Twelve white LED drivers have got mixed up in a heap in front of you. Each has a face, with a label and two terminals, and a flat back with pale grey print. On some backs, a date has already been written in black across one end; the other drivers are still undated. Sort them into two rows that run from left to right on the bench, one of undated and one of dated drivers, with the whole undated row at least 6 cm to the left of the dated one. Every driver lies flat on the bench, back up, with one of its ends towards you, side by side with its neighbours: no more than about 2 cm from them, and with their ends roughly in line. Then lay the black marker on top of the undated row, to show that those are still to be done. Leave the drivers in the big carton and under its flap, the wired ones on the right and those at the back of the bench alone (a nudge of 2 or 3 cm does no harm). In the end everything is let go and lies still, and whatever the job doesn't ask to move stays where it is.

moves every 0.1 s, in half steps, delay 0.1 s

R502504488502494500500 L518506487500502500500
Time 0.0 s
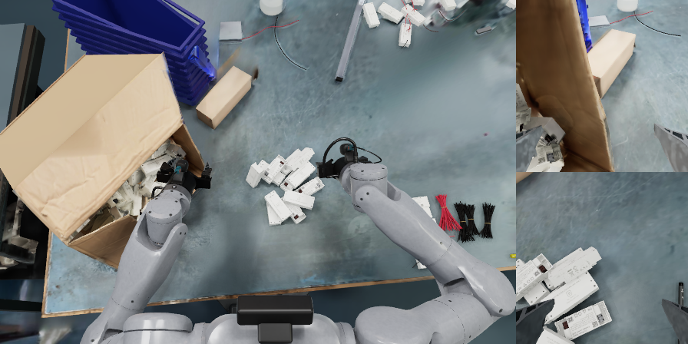C569 R560754357491581558599501515078e621711263 L462753356510556582599500487079e424740234

R502510476504488503500 L537512474500504500500
R507514469504486501500 L553518462496510499500
R511516467502486500500 L557518461496514501500e468476495
R509514467502486500500e528452466 L555516460496516501500e457468501
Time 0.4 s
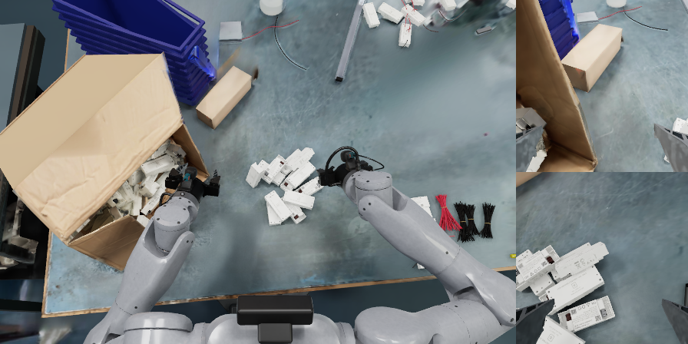C569 R560755352484579559597502524078e625707258 L470755350514556581599500483079e424739232

R511514467504486501500e526450468 L553518458495518503500
R511514467504486499494 L553516460497518504495
R512516465502486498494 L557518459498518502495
R507516467502486500495 L553518460496516501495e478482509
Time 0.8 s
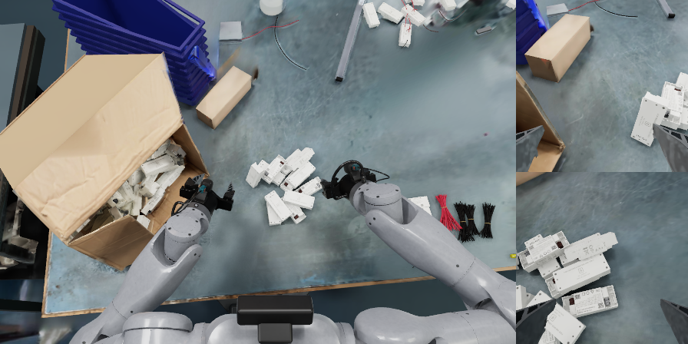C569 R561757346477577560594502534075e629699251 L481759342522559578596501471077e418735232

R509516467502486500500 L551518462496516501500e475480516
R508518465502486500500 L544512469497518504500
R510518465502486500500 L541510472495518503500
R508518465502486500500 L534508475496516501500
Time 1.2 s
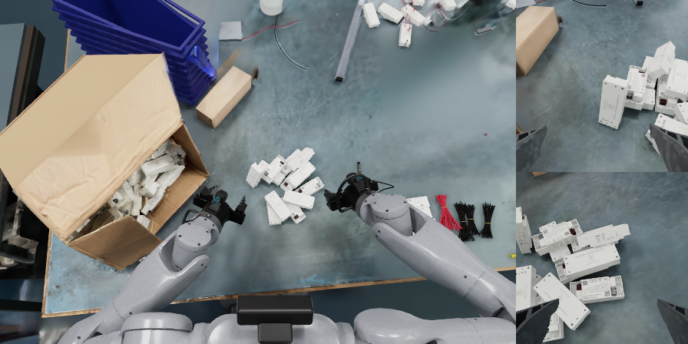C569 R561760341469574559590502544072e632691246 L490762335531561573592501460073e415732234

R510516465502486500500 L532508479498516502500e480480521
R507516467502486500495 L528508480498516502495e475476526
R509516469502486500495 L523506483497516504495
R505514470502486500500 L521506485498518502500
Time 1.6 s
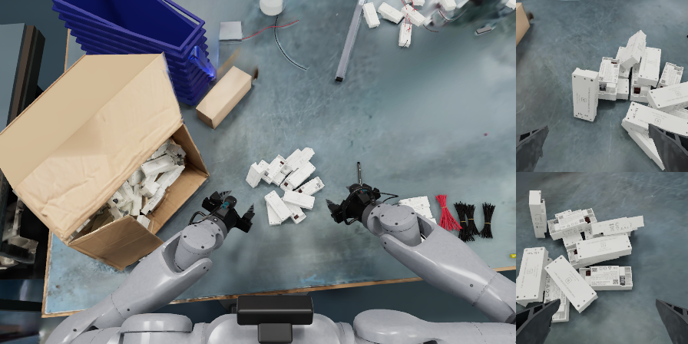C569 R562762335462572558584502554069e633683243 L497764330538563567586501450070e412729238

R508514473502486500500 L518506487498516502500
R507510485500492500500 L505506495497508504500
R508510487500492498500 L507504495498510502500e484480522
R504506487504488501500 L511504494498512502500e479474527
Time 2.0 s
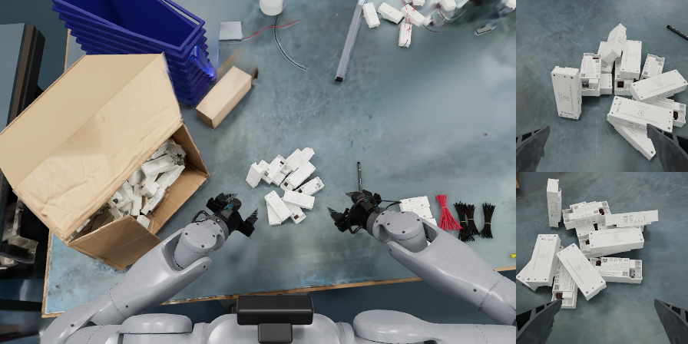C569 R562764330456571555579502561067e633679242 L500765328544565562581501441069e410727241

R506508489502492500500 L505504497499510504500
R508508489500494500500 L507502495498510502495
R504506488502490502500 L507502495498510502495
R506506491502492500500 L505502497498510502500
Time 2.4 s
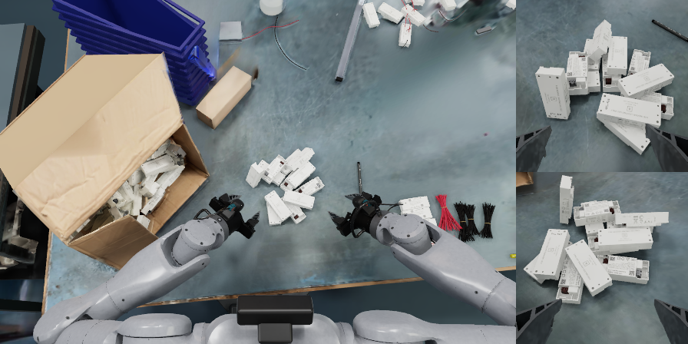C569 R562765328451569553575501567067e633678241 L502765327548567557576501435066e407724245

R506506491502490500494 L505504497498512502500e487478520
R502506488504486501494 L505504497498514502500e486474524
R505506493502494500500 L502502498500508502500
R505504497
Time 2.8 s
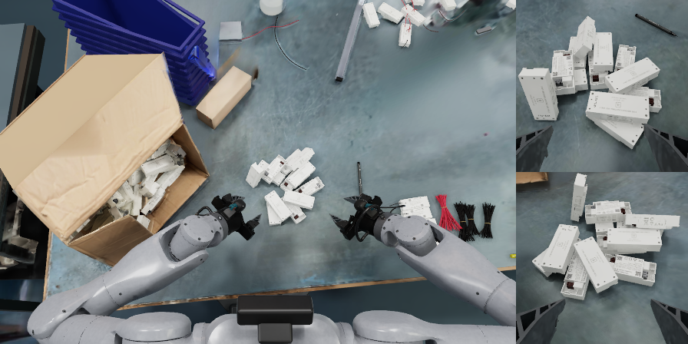C569 R563765326447568551569500572062e633677241 L504766325552568551570500429065e405720248

hold
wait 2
Le489476518
Le480454535
L496500501e477444541
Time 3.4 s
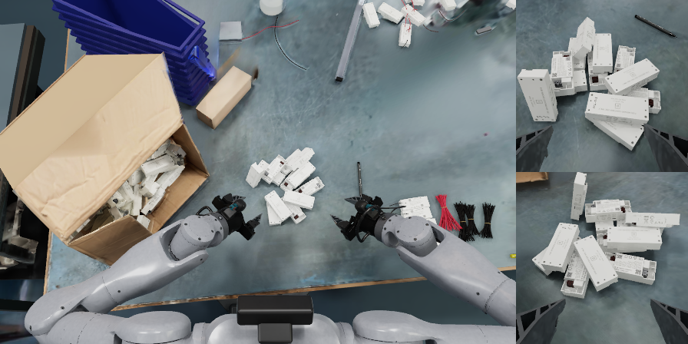C569 R563766326447568551569500572062e633676241 L504766325553568552571499429065e404717250

L496500501e481442541
L496500501e485440542
L496498501e489440543
L495498503e493438543
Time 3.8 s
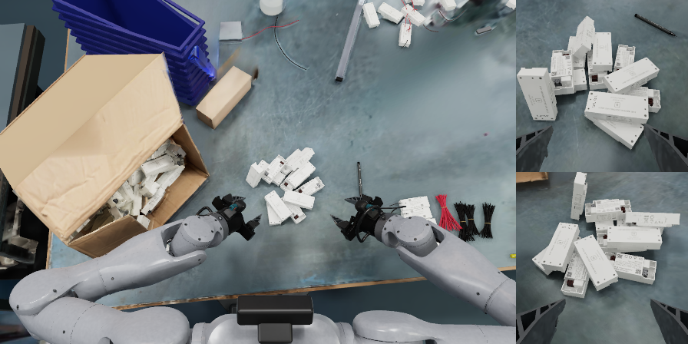C569 R563766326447568551569500572062e633676241 L504766325553568551571499429065e401706259

L497498504e499438544
L495498503e503438543
L497496504e507440542
L499496504e511440542
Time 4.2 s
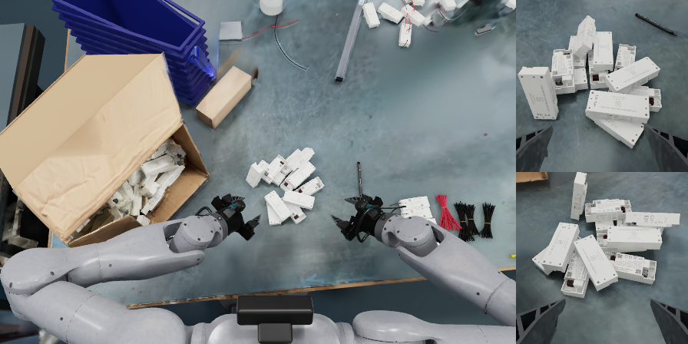C569 R563766326447568551569500572062e633676241 L503766325552568552571499429065e401693268

Le516440541
Le520440540
Le524440540
Le526440539
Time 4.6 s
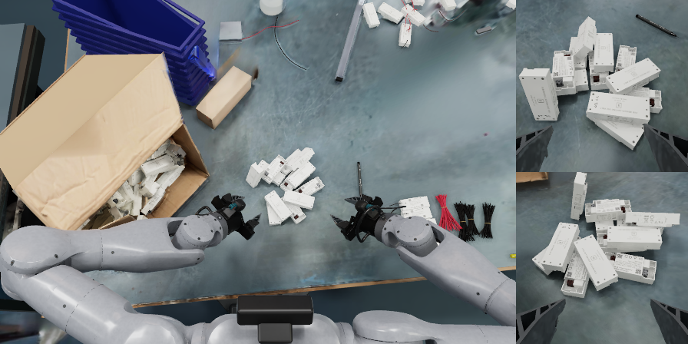C569 R563766326447568551569500572062e633676241 L504766326552568552571499429065e404682276

Le530442537
Le535444536
Le537446534
Le541448533
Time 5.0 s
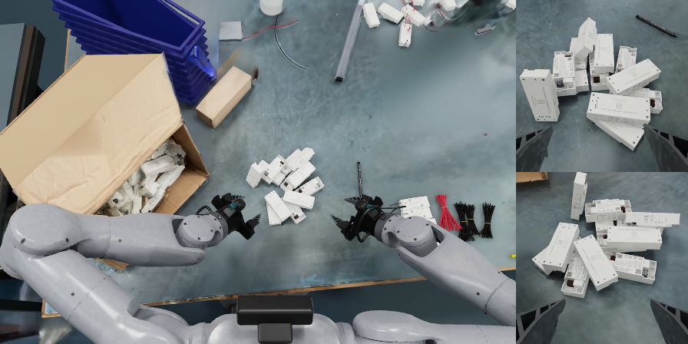C569 R563766326447568551569500572062e633676241 L504766326552568552571499429065e410670283

Le545450532
Le548450528
Le548456526
hold
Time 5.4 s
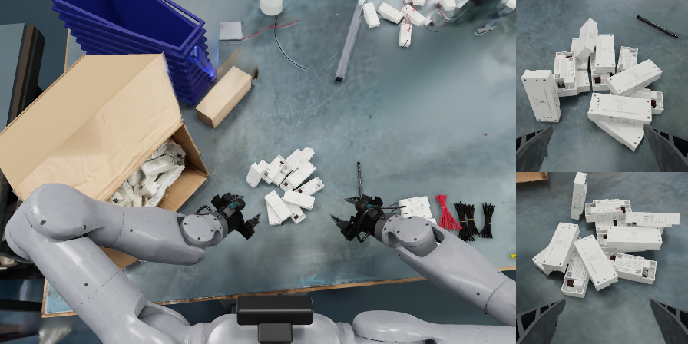C569 R563766326447568551569500572062e633676241 L503765326552567552571500429065e419661289

L501502496
hold
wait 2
L522502512497514506500
L544504527496528513500
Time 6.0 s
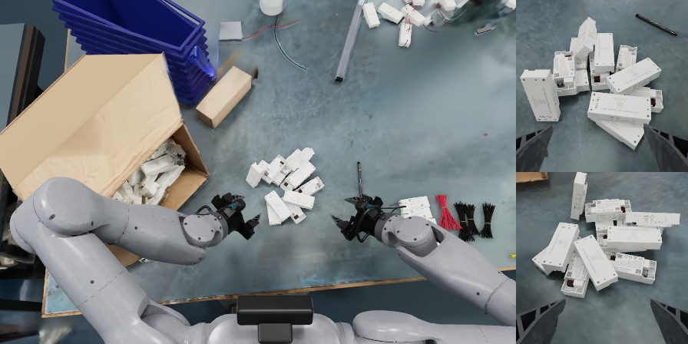C569 R563766326447568551569500572062e633676241 L504766325552569550569500428065e423658291

L556498544499532516500
L558498544500530514500
L554498539500530514500
L551500537497532516500
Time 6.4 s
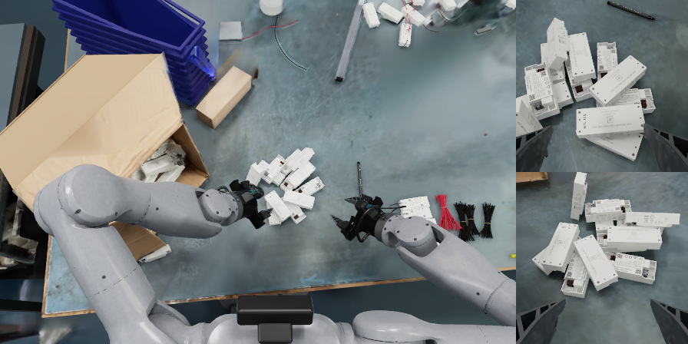C569 R563766326447568551569500572062e633676241 L514767332554576536551504414065e433655297

L545500532497532516500
L542498531500530514500
L535500524498530514500
L531500523497530516500
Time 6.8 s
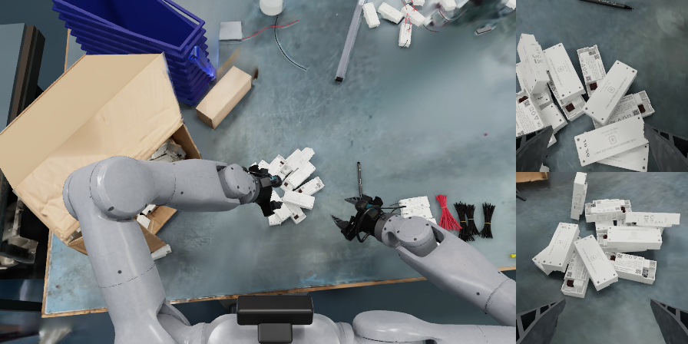C569 R563766326447568551569500572062e633676241 L522768337552583521529506405065e445653301

L527500521497530516500
L525500518498530514500
L516500513499518508500
L514500510499516508500
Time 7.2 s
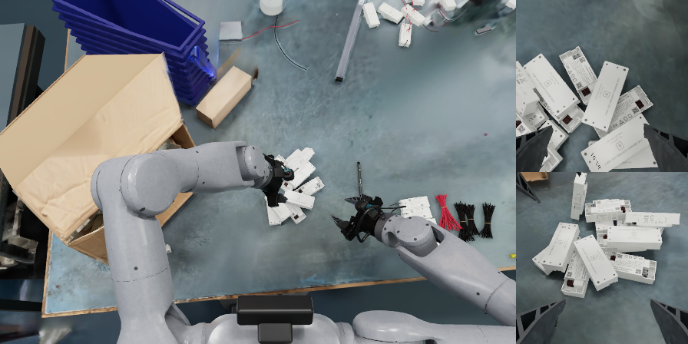C569 R563766326447568551569500572062e633676241 L527768340546588509508506400065e456653303

L513502506498522512500
L513500510500518510500
L511500508498520510500
L509502508496526512500
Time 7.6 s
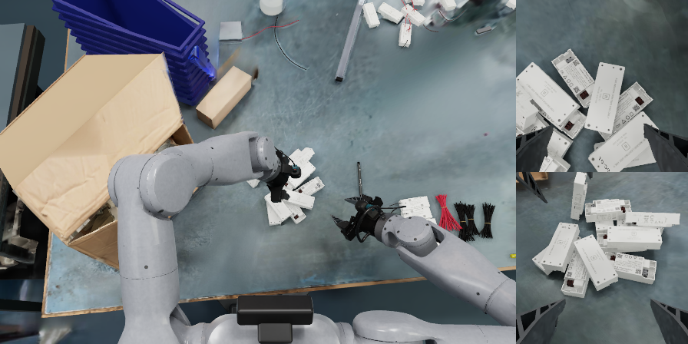C569 R563766326447568551569500572062e633676241 L529768341541591501494504400065e462654304

L509502510499518508500
L507502507498518510500
L507502505498526514500
L509502508499518508500
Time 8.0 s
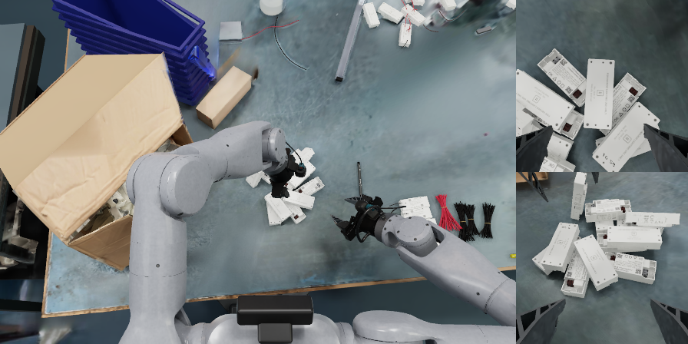C569 R563766326447568551569500572062e633676241 L530768342533594493477501403065e469656304

L503502505
hold
hold
hold
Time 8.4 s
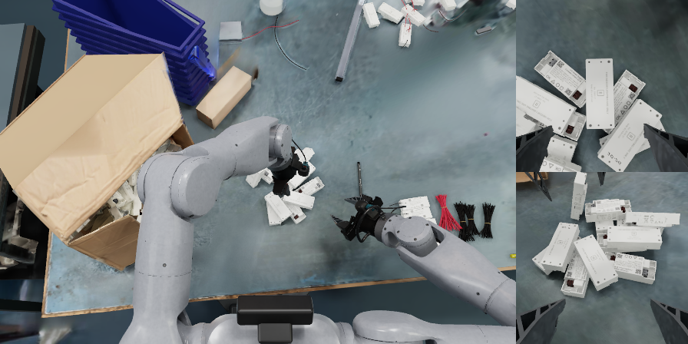C569 R563766326447568551569500572062e633676241 L531768343530595491472500404065e472658304

L509528495500498500492
L520554491500498500492
L523568483
L523570485
L522570489
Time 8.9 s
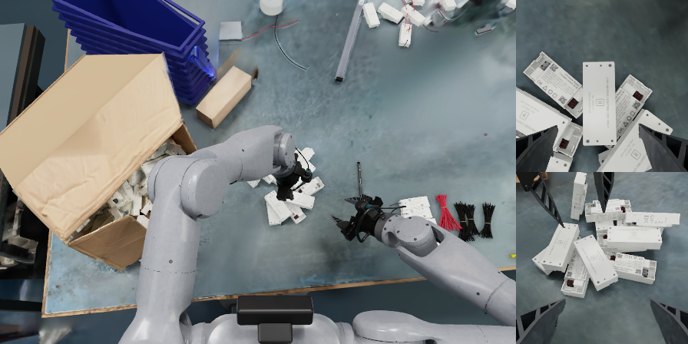C569 R563766326447568551569500572062e633676241 L535778341530595491473500404058e475664306

L522570489
L519558493
L515548494
L512536498
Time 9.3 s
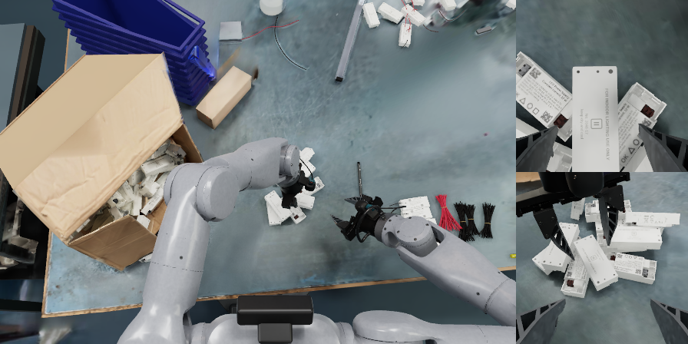C569 R563766326447568551569500572062e633676241 L538791340530595491473500404057e480675307

L509528497
L507520497e493526503
L506516499e489524502
L508506499500498498465
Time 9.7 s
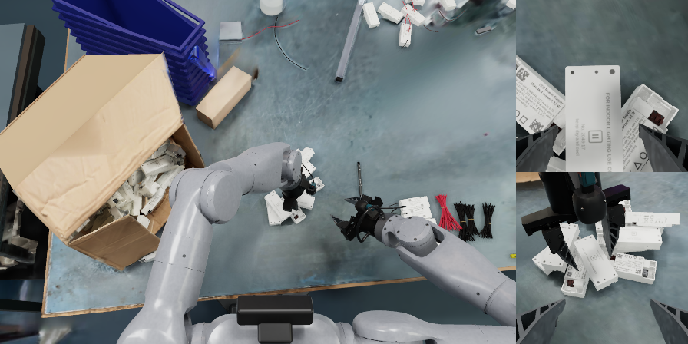C569 R563766326447568551569500572062e633676241 L540796339529595491472500404057e481680307

L504502501500498500465
L502500500500500500479
L502498500500500500487
L502498498500500500486
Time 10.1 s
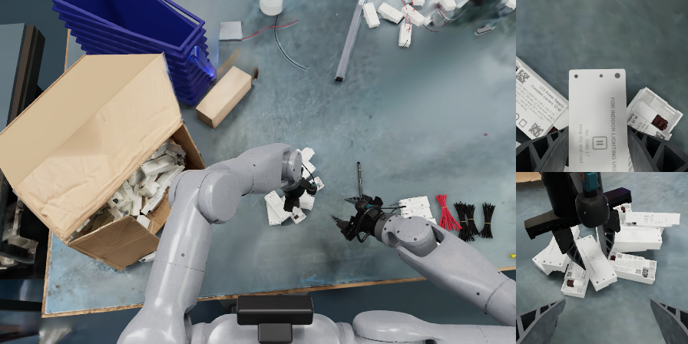C569 R563766326447568551569500572062e633676241 L540797339530595492473500404037e480681307

L502500498500500500486
L502478498
L502458498
L487430496
L468414487
L454414482
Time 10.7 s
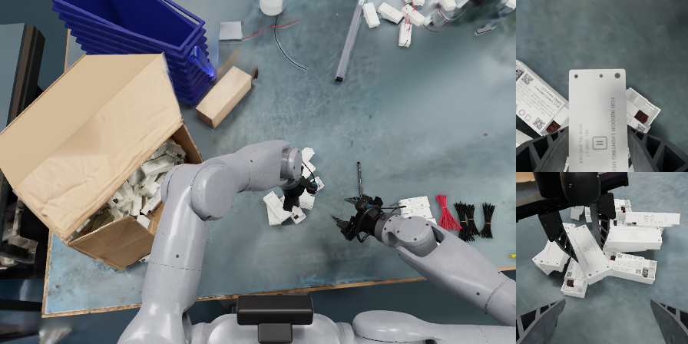C569 R563766326447568551569500572062e633676241 L538788337529595491472499404037e477673307

L449420477
L468454487
L492482499
L502496498
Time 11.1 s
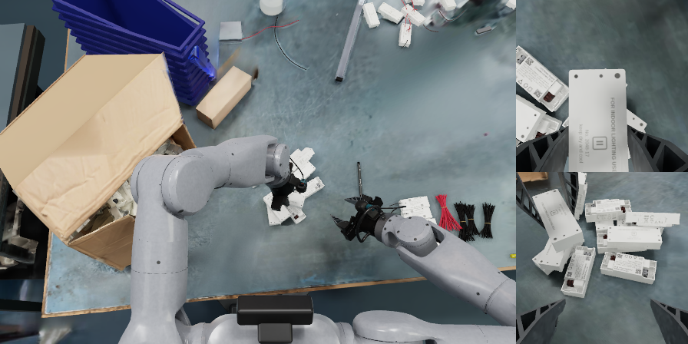C569 R563766326447568551569500572062e633677241 L530776334529595491473500404037e468659305

L504496501
L504496503
L504498503
L504498501
L502498500
L502498500
L504498501
L504498501
L502498500
L502498500
L504498501
L504498501
L502498500
L502498500
L504498501
L504498501
L502498500
L502498500
L504498501
L504498501
L502498500
L502498500
R481502507499490492500 L483500491500484500490
R461502514499482482500 L463504480500466500490
R443494525503478482500 L448504471500462500490
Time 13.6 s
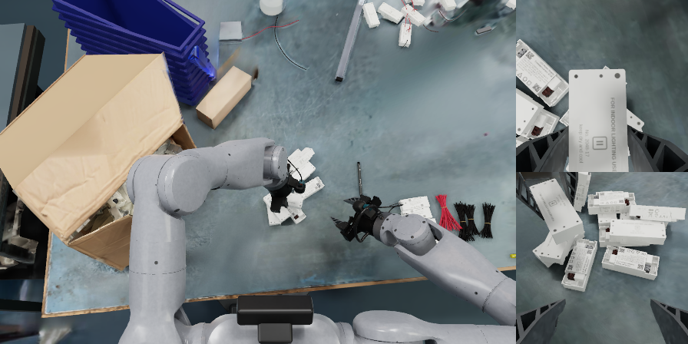C569 R562767326449572547566497575062e633680242 L528777333530595494481500402037e466658305

R437490524502478486500 L446504469500464498490
R437492524502478486500 L444504471498464500490
R441492527503478484500 L440506470498462500490
R439490528502480486500 L442506472500462500490
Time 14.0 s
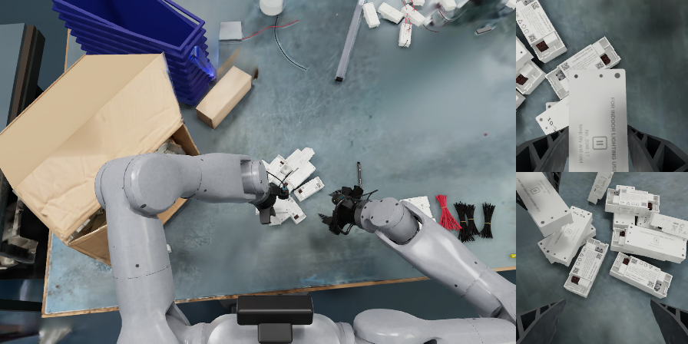C569 R553768330454580539552489585062e631694248 L517778328531595503509500400037e454656303

R439490526502480486500 L442506468498462500490
R439492525503478484500 L444506469500462500490
R439492525503478484500 L442506468500464500490
R439492525503478484500 L444506469498464500490
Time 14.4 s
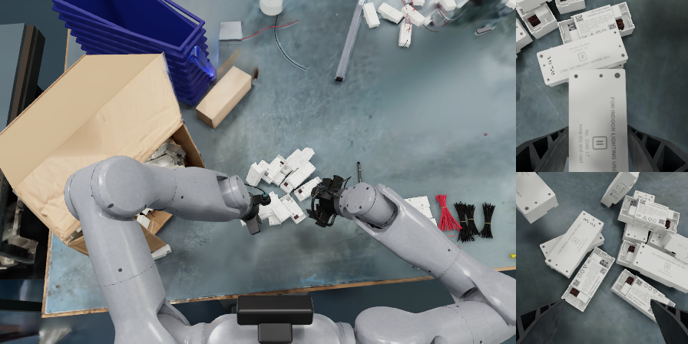C569 R543768334460586532536483592062e625706259 L505780322529595512536501407037e442655300

R441492525503476482500 L444508471498462500490
R441492525503476482500 L444508471500462500490
R443492527503478482500 L444506469500462500490
R443494525501478482500 L444506469498462500490
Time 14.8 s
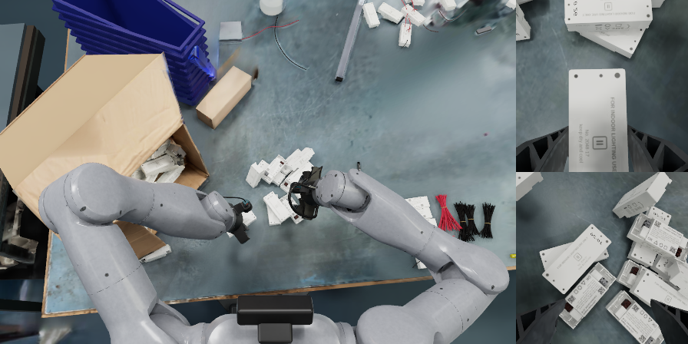C569 R533769337467591526518479596062e617708274 L493781317524595519561501420037e432656297

R444492523501478480500e446468582 L444506469498462500490
R443492525503478480500e442462580 L444508471500462500490
R445492525503476480500 L444508469500464498490
R445494523503476480500 L444508469500462498490
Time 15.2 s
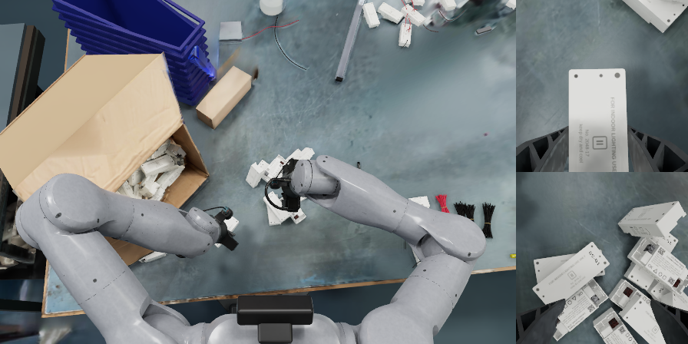C569 R523769341477595522500478598062e606703289 L482783311519595526580500440037e423658291

R444494523503478480500 L442508468498460500490
R444494523501478480500 L444512469498462500490
R444494521501476480500 L446514471500462500490
R448494522503476480500 L448522469498462500490
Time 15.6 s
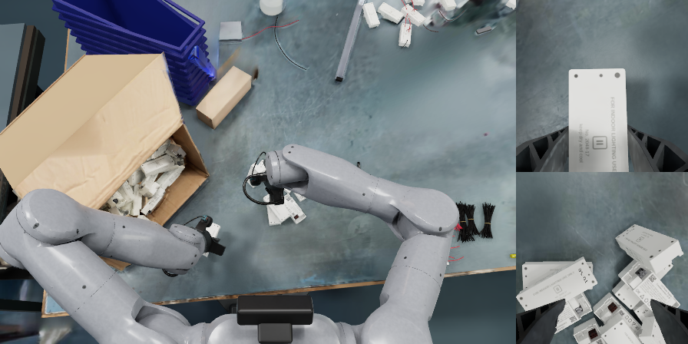C569 R514769345488598519482479596062e592697301 L470785306511595530594500465037e415661285

R452496519501476480500 L450530470498462500490
R457496517501478480500 L459540475498462500490
R463496516503480482500 L471546479498466500490
R474496508502486488500 L484532489498478500490
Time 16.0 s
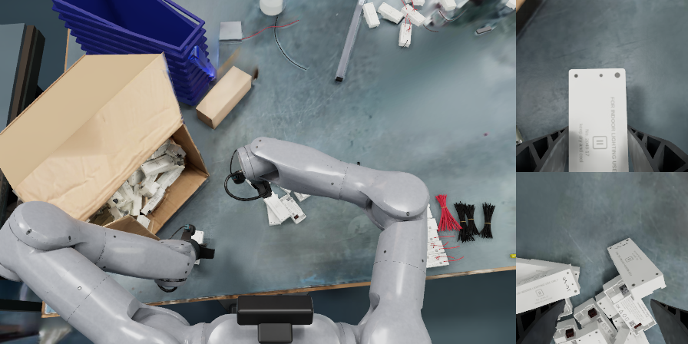C569 R506769349499598518465483592062e577691307 L461792301503595532600500492037e410668282

R479496507502486486500e452470510 L495528493498490500490
R480498509501484484500e446468509 L500528500500494500490
R480494511502486488500 L500524498
R481496507502484488500 L502520500
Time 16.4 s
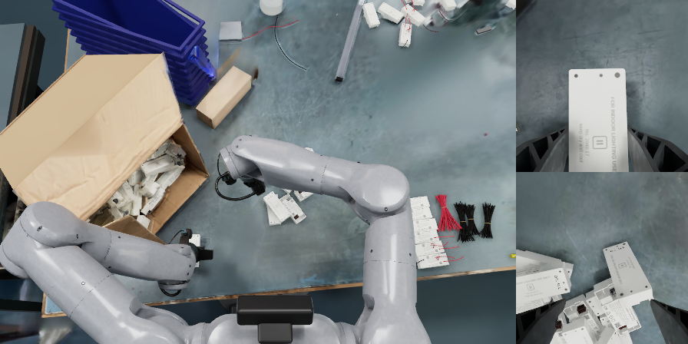C569 R503769350507598518454487588062e567686309 L459798300500595531600500500037e410674284

R483498505503482484500 L504518503
R483496503502486486500 L502514502
R485496504500486488500 L502510500
R487498506500484486500e452474498 L504508503
